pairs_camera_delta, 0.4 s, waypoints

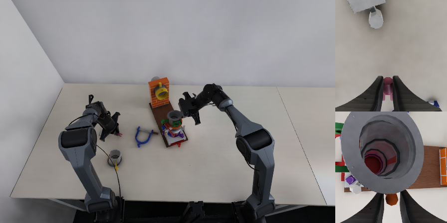R 77 14 924, -47 43 77, -32 -90 30, 18. L -274 112 995, 17 56 81, 35 -80 48, 10. Camera 929, 0 -57 -82

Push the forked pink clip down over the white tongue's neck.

R: position x=+0 y=+0 z=+0 grip=-1 | L: position x=+5 y=-15 z=-4 rotation rx=+12.2 ry=+0.3 rz=+17.3 grip=-10
